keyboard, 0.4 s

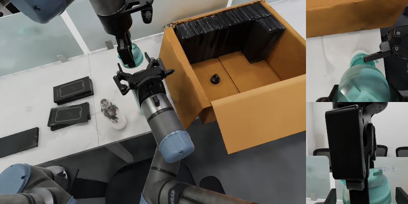R -103 395 369, -40 0 92, 92 0 40, 87. L -107 394 379, 7 100 1, 14 0 -99, 75. Camera 757, -8 88 47, 100 10 0

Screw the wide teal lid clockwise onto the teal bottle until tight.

R> d30 f49 s69 k2 l1 L> d4 f6 q16 x40
